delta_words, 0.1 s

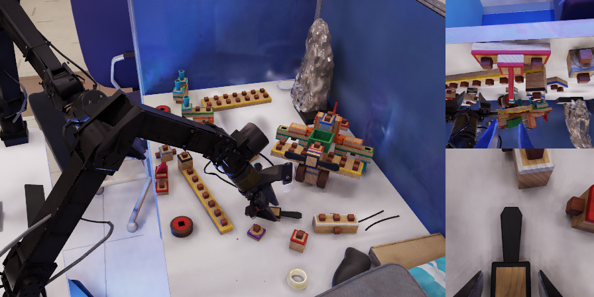R 121 719 666, 61 79 -10, -16 -1 -99, 47. L -194 638 776, 71 70 9, -12 0 99, 19. Camera 740, 0 63 78, 100 0 0

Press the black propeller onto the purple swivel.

R down 3 away 1 tipaway 0 close 2 L right 0 open 1
